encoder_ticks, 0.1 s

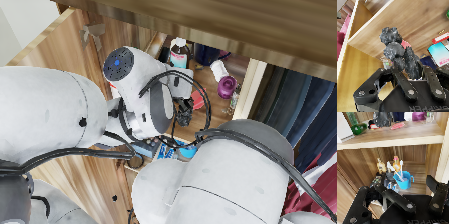R joints 93 24 -20 -164 -121 111 20, 307 27 -67, 93 20 -29, 15 -97 -18, 88. L joints -25 -24 2 -164 -42 174 65, 445 84 122, 49 -31 -82, 70 69 16, 44. Camera -105 6 835, 56 13 -82, 22 -98 0
3108,2323,1821,188,675,3314,2271,88,1762,1772,2075,183,1565,4022,2792,44

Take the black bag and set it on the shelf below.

3108,2323,1821,188,675,3314,2271,88,1759,1673,2132,165,1619,3873,2902,5
